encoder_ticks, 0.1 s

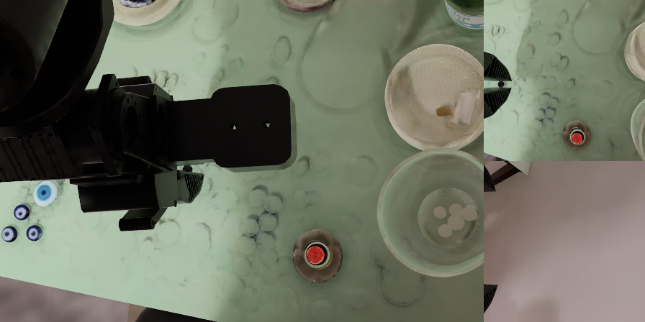R joints 9 -9 -17 -116 10 46 39, 471 -348 167, 79 19 -59, 24 -97 2, 94. L joints -61 33 -102 -112 91 71 39, 217 97 51, 0 0 -100, -97 -25 0, 7. Camera 183 -173 859, 6 27 -96, 21 -94 -25
2152,1944,1850,730,2161,2571,2490,94,1355,2423,888,775,3078,2860,2487,7

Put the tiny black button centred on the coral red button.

2152,1944,1850,730,2161,2571,2490,94,1374,2373,900,804,3153,2862,2569,2
